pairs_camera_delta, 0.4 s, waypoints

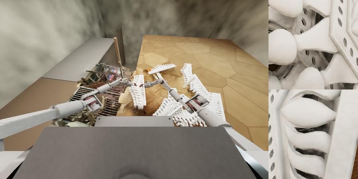R 112 -35 1044, -47 16 87, 88 11 46, 78. L -4 -48 1050, 50 18 85, 87 -7 -50, 78. Base. Camera 955, 0 -59 -81

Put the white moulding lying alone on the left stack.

R: position x=+3 y=+8 z=+14 grip=-2 | L: position x=+2 y=+9 z=+15 | base forward=+0 left=+0 turn_left=+0.0
